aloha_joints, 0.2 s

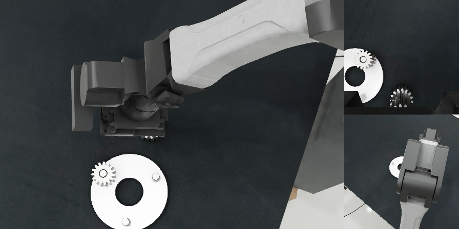R joints 24 122 73 -23 0 0, 369 162 84, 29 13 -95, 41 -91 0, 38. Camera 258 347 916, 9 -24 -97, -94 -34 0
[0.416, 2.125, 1.282, -0.401, 0.000, -0.003, 0.51]

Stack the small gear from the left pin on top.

[0.416, 2.125, 1.282, -0.401, 0.000, -0.003, 0.72]
